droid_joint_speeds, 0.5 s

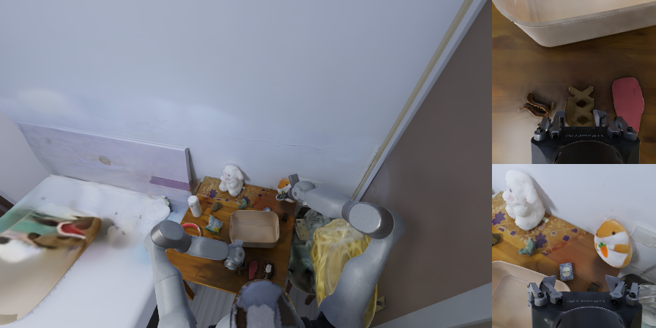R joints -110 -66 51 91 151 -23 10, 647 -220 317, 53 11 -84, 19 -98 -1, 80. L joints -29 -68 108 -106 -151 10 -42, 388 63 29, 16 -5 -99, -33 -94 -1, 46. Camera -63 31 1343, 69 -4 -72, -8 -100 -2

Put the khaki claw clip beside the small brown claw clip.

[0.00, 0.00, 0.00, 0.00, 0.00, 0.00, 0.00, 0.21, 0.10, 0.04, -0.07, 0.02, 0.06, -0.01, -0.04, 0.99]
